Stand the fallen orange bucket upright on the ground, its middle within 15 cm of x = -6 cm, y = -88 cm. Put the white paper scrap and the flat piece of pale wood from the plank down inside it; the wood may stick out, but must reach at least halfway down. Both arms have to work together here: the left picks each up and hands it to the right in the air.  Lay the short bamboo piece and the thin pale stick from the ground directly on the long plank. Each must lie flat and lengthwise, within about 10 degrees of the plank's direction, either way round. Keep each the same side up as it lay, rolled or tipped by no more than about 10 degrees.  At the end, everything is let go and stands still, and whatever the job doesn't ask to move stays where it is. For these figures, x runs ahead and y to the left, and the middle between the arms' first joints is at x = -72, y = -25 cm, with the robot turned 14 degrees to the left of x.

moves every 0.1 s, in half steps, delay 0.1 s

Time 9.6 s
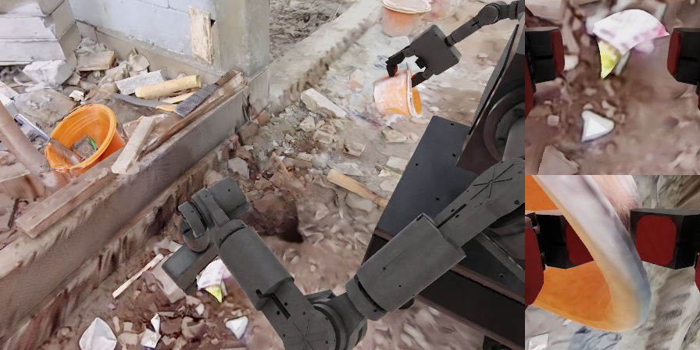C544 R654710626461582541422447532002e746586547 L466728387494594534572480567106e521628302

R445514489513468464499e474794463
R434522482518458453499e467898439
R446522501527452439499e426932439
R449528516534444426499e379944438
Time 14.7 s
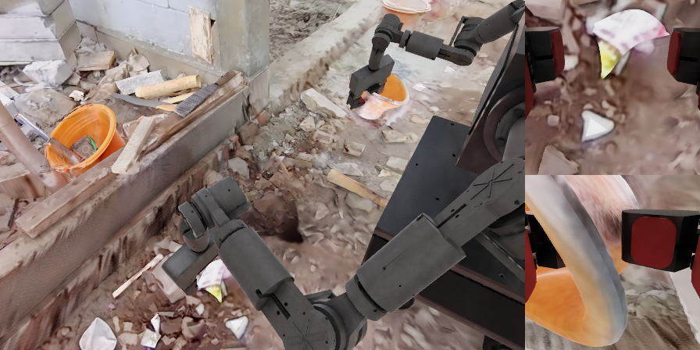C544 R623737618514588546413533463001e672637544 L466728387494594534572480567106e521628302

R496504501499500496500e486486507
R498504501e484484506
R496502501
R496502499499500498500
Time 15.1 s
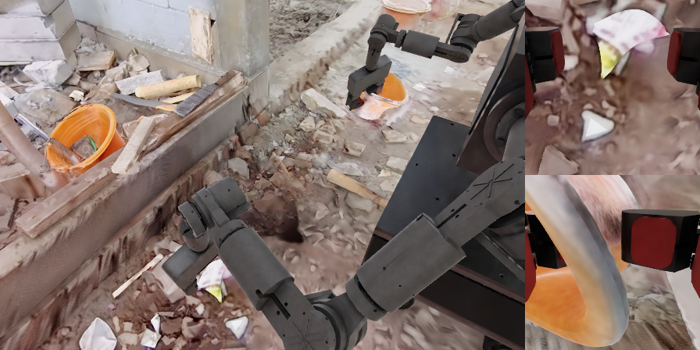C544 R623738618516588545414535463001e669636544 L466728387494594534572480567106e521628302

R498504501
R496504501501500496500
R496504499
R496502499499500498500
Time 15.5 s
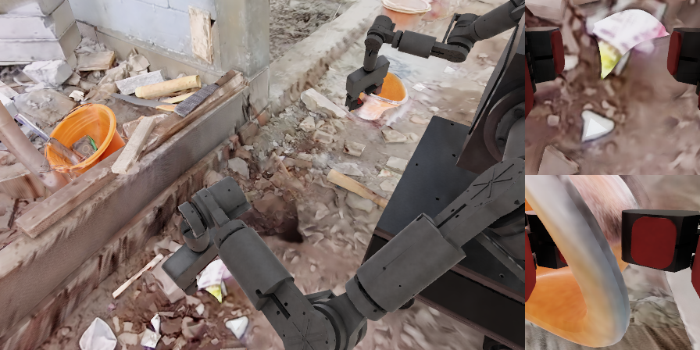C544 R622739617518587545415537463001e666635543 L465728387494594534572480567106e521628302

R496502501e486484507
Re494488507
hold
hold
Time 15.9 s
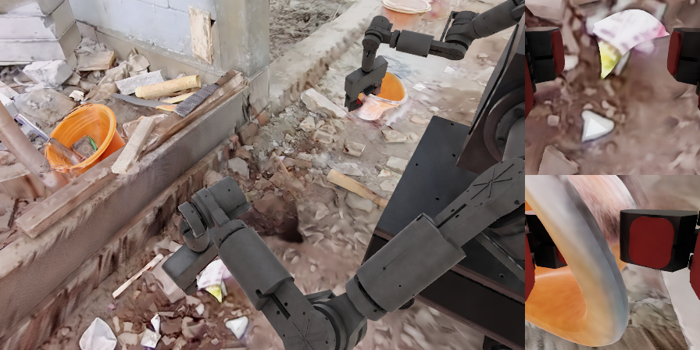C544 R621739617519587545415537462001e665633544 L465728387494594534572480567106e521628302

hold
R508494492
R514488483
R531492464
R541498450
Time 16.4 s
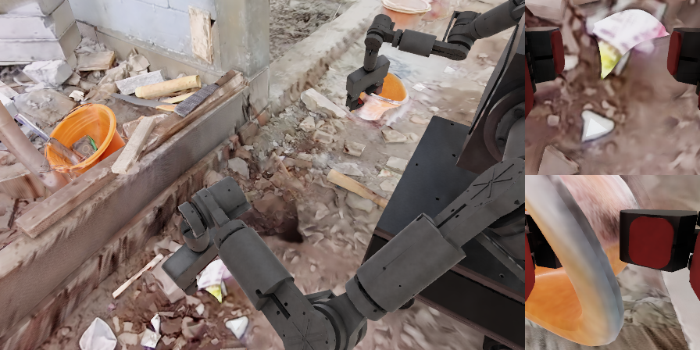C544 R623736614518587545415537462001e669635545 L465728387494594534572480567106e521628302

R537504459
R525506471
R512502486
R505502497
